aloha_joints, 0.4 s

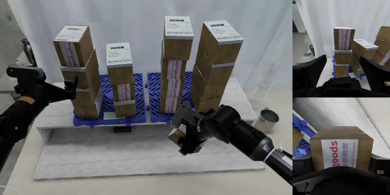R joints 22 72 -65 -13 61 -10, 266 -150 259, 46 12 -88, -71 65 -28, 76. L joints -5 59 -61 -20 17 20, 348 246 433, 97 -19 -18, -19 -98 2, 98. Camera -131 0 828, 71 -1 -71, -2 -100 0
[-0.092, 1.031, -1.057, -0.357, 0.303, 0.341, 0.98, 0.383, 1.249, -1.135, -0.221, 1.067, -0.175, 0.76]

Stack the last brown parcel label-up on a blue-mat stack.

[-0.038, 0.974, -1.066, -0.250, 0.513, 0.240, 1.00, 0.520, 1.181, -1.260, -0.333, 1.012, -0.011, 0.60]
